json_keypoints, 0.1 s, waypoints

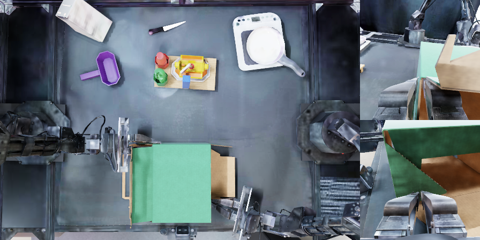R -216 -93 39, 24 93 -28, 97 -25 -1, 0. L -35 74 107, 0 -99 -11, -99 -1 12, 2. Camera 2 4 852, 4 1 -100, 0 -100 -1
{"right": {"points": [-245.2, -204.3, 71.7, -226.1, -90.1, 38.6, -206.7, -95.1, 38.5]}, "left": {"points": [-34.3, 193.3, 121.0, -45.9, 74.0, 108.7, -23.7, 74.2, 106.1]}}

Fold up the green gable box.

{"right": {"points": [-244.6, -202.0, 77.8, -224.6, -87.5, 46.5, -205.3, -92.7, 46.0]}, "left": {"points": [-34.3, 193.5, 119.6, -44.4, 74.1, 108.0, -24.5, 74.3, 105.6]}}
